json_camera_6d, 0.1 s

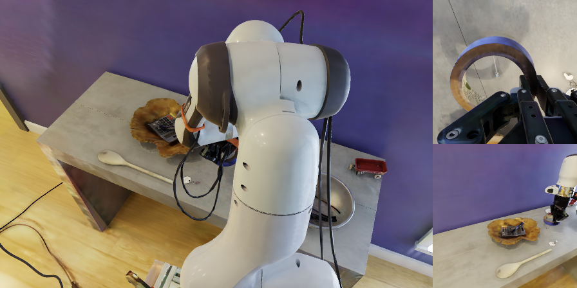R 0 47 1131, 1 63 77, -65 59 -48, 14. Camera 988, -1 -63 -78
{"arm": {"position": [0.000, 0.047, 1.131], "rotation": [0.759, 0.500, -0.417, -0.651, 0.590, -0.478], "gripper": 0.014}}

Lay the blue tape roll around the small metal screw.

{"arm": {"position": [-0.002, 0.054, 1.147], "rotation": [0.759, 0.524, -0.386, -0.651, 0.596, -0.471], "gripper": 0.000}}
